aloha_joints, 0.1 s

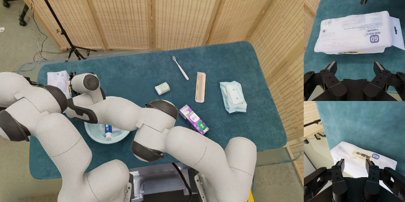R joints 63 61 -12 -71 41 172 54, 550 443 104, 41 54 -74, -85 -8 -52, 46. L joints 24 48 28 -84 -50 102 113, 532 644 95, 19 -49 -85, -98 -9 -17, 80. Camera -27 37 1142, 38 -2 -92, -10 -99 -2
[0.427, 0.831, 0.497, -1.462, -0.877, 1.789, 1.964, 0.95, 1.094, 1.065, -0.212, -1.240, 0.711, 3.003, 0.937, 0.55]

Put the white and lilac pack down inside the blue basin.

[0.426, 0.891, 0.461, -1.464, -0.908, 1.857, 1.984, 0.99, 1.091, 1.198, -0.215, -1.112, 0.703, 3.015, 0.967, 0.47]
